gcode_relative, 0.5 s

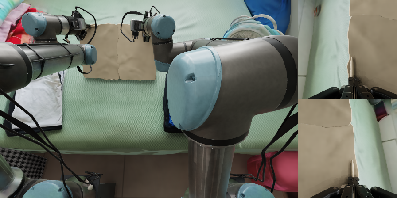R 740 38 230, 74 27 -62, 66 -10 74, 5. L 757 323 223, 72 -25 -64, -67 -3 -74, 5. Camera 60 -10 802, 44 3 -90, 1 -100 -3

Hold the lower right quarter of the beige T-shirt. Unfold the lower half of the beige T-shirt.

T1 G91 G1 X-25.0 Y2.6 Z16.7 A-0.4 B-6.1 C0.4 S0.0
T2 G91 G1 X-24.6 Y1.0 Z16.3 A-0.4 B-6.4 C-0.2 S0.1
